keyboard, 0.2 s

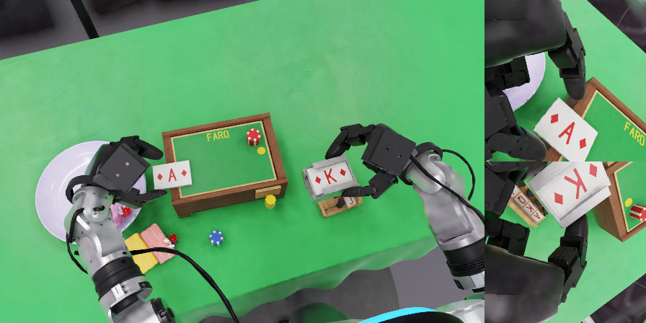R 156 631 255, -67 71 -21, -29 0 96, 53, tips 12 47 133, 11 111 128, -32 41 64. L -143 666 270, 76 64 13, 17 0 -98, 57, tips 1 -51 124, 1 -118 133, -39 -44 57. Camera 771, 0 92 40, 100 0 0

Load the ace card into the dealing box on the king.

R> x17 L> f3 z7
